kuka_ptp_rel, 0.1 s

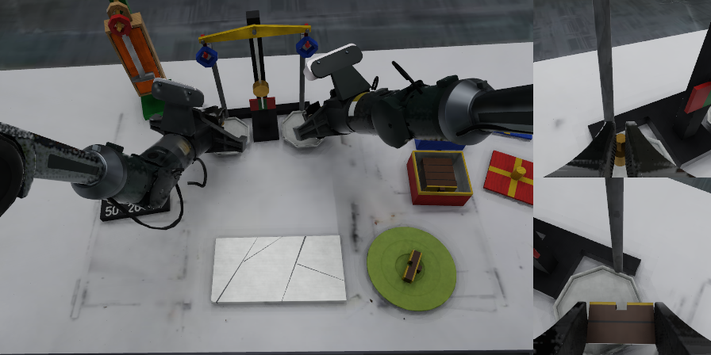R joints 27 113 -63 -1 -2 0, 447 -74 70, 64 32 -70, 44 -90 -1, 46. L joints -23 117 -47 -1 -43 -4, 453 108 77, 85 -34 -41, -37 -93 1, 7. Camera 17 -2 569, 52 5 -85, -2 -100 -7

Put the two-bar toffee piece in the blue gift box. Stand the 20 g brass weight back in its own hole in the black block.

R: PTP_REL {A1 -1.22, A2 -0.82, A3 0.06, A4 -0.15, A5 1.77, A6 0.23}
R: GRIP(34.9)
L: PTP_REL {A1 -0.09, A2 -0.88, A3 1.70, A4 -1.92, A5 -1.08, A6 0.20}
L: GRIP(0.0)
